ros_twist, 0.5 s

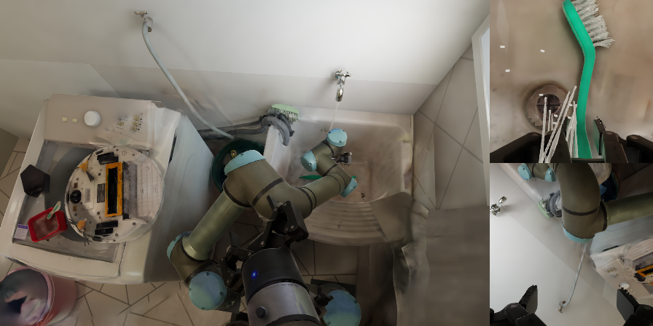R 168 19 915, 68 35 -64, -65 68 -32, 88. L 548 -177 54, -17 4 -98, -98 5 18, 31. Camera 85 -52 1413, 34 18 -92, 13 -98 -14

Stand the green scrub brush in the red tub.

right_twist: {linear: {x: 0.000, y: 0.000, z: 0.000}, angular: {x: 0.00, y: 0.00, z: 0.00}}
right_gripper: {position: 0.088}
left_twist: {linear: {x: -0.003, y: 0.001, z: -0.014}, angular: {x: 0.00, y: 0.00, z: 0.00}}
left_gripper: {position: 0.032}
